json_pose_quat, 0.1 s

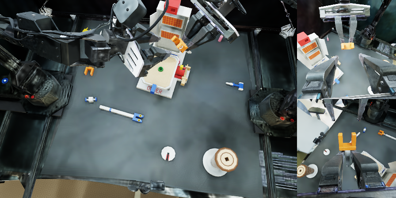R 40 -52 352, -48 64 -59, 84 54 -10, 13. L 3 12 388, 45 -80 -40, -84 -53 11, 45. Camera -305 21 802, 38 2 -93, 9 -100 1
{"right": {"position": [0.040, -0.052, 0.352], "rotation": [0.416, -0.446, -0.773, -0.177], "gripper": 0.013}, "left": {"position": [0.003, 0.012, 0.388], "rotation": [0.306, 0.745, -0.379, 0.455], "gripper": 0.045}}

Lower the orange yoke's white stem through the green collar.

{"right": {"position": [0.037, -0.048, 0.354], "rotation": [0.423, -0.442, -0.771, -0.177], "gripper": 0.000}, "left": {"rotation": [0.306, 0.746, -0.379, 0.455], "gripper": 0.046}}
